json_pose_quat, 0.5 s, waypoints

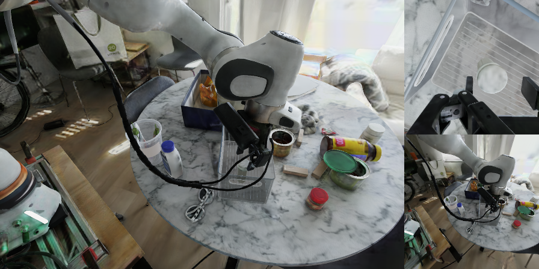R 504 -379 95, -14 7 -99, 44 90 0, 63. Camera 154 -572 571, 50 53 -69, 69 -72 -5
{"arm": {"position": [0.504, -0.379, 0.095], "rotation": [0.078, -0.225, -0.971, -0.018], "gripper": 0.063}}

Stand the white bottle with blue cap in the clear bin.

{"arm": {"position": [0.462, -0.322, 0.168], "rotation": [0.061, -0.322, -0.944, -0.017], "gripper": 0.062}}
